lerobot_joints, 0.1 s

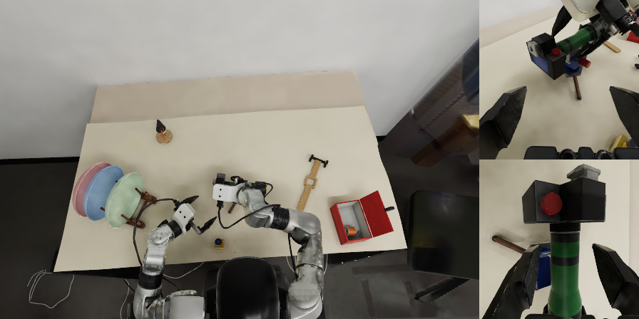R joints -78 -26 59 -8 14 77 30, 358 21 115, 55 28 -79, 84 -12 53, 52. L joints -6 39 12 -33 -28 44 -45, 281 113 131, 60 -72 -35, -76 -65 1, 84. Camera 29 24 1023, 43 -3 -90, -3 -100 1
{"right_j1.pos": -78.2, "right_j2.pos": -25.8, "right_j3.pos": 58.5, "right_j4.pos": -7.7, "right_j5.pos": 13.7, "right_j6.pos": 76.6, "right_j7.pos": 30.1, "right_grip.pos": 62, "left_j1.pos": -6.2, "left_j2.pos": 39.5, "left_j3.pos": 12.2, "left_j4.pos": -33.4, "left_j5.pos": -28.2, "left_j6.pos": 43.9, "left_j7.pos": -44.9, "left_grip.pos": 100}

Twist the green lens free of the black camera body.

{"right_j1.pos": -77.6, "right_j2.pos": -24.9, "right_j3.pos": 59.6, "right_j4.pos": -4.9, "right_j5.pos": 13.1, "right_j6.pos": 74.1, "right_j7.pos": 29.7, "right_grip.pos": 57, "left_j1.pos": -6.2, "left_j2.pos": 39.5, "left_j3.pos": 12.2, "left_j4.pos": -33.4, "left_j5.pos": -28.2, "left_j6.pos": 43.9, "left_j7.pos": -44.9, "left_grip.pos": 100}
